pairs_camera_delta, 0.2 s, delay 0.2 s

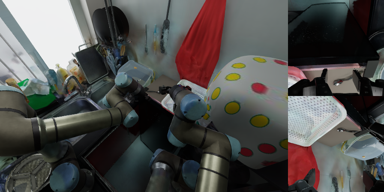R 149 -51 691, -3 -29 96, -100 3 -2, 88. L 18 2 884, 39 26 88, -69 -55 47, 51. Camera 1104, 0 -66 -75

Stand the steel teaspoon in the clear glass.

L: position x=+24 y=-19 z=+27 rotation rx=-1.4 ry=+4.2 rz=+16.5 grip=-1
